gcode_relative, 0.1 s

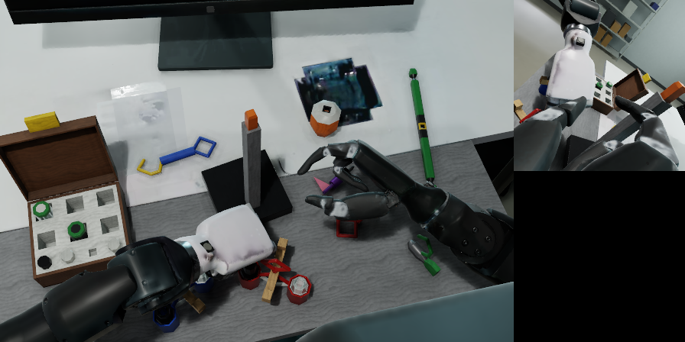R 409 -48 239, 0 98 -18, 82 10 57, 29, tips 3 88 173, 5 140 185, -7 91 119, -27 92 121, -46 95 119. L 378 37 84, 1 -5 -100, 26 -96 5, 34, tips 14 101 164, 16 159 170, 22 103 108, 41 105 108, 58 110 104. Camera 107 80 868, 47 -10 -88, -20 -98 0

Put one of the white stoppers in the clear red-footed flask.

T1 G91 G1 X0.0 Y0.0 Z0.0 A0.0 B0.0 C0.0 S34.1
T2 G91 G1 X9.0 Y14.1 Z4.8 A-0.2 B1.4 C2.3 S31.1
